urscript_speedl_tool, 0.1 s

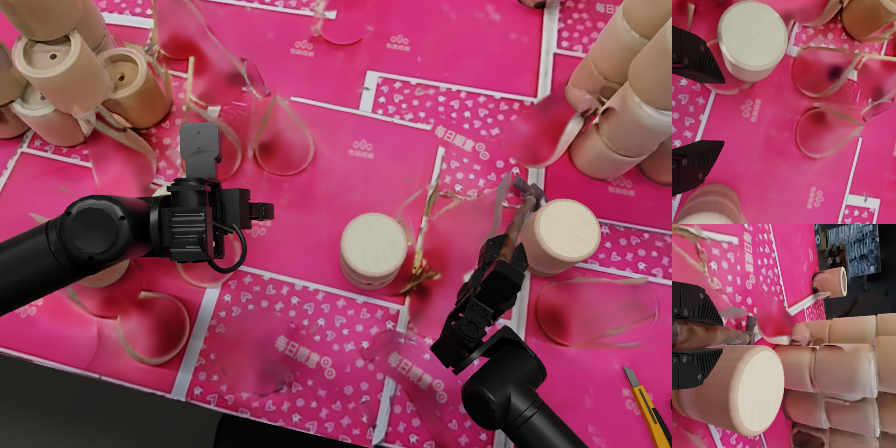R 324 902 252, 50 45 74, 82 2 -57, 25. L -159 777 272, -2 95 30, 100 0 4, 62. Camera 1021, 0 95 31, 100 0 0

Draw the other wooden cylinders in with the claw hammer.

speedl(in_tool([-0.011, 0.015, -0.016, 0.00, 0.00, 0.00]), a=5) # right
rq_move(255) # right
speedl(in_tool([0.000, 0.000, 0.000, 0.00, 0.00, 0.00]), a=5) # left
rq_move(109) # left
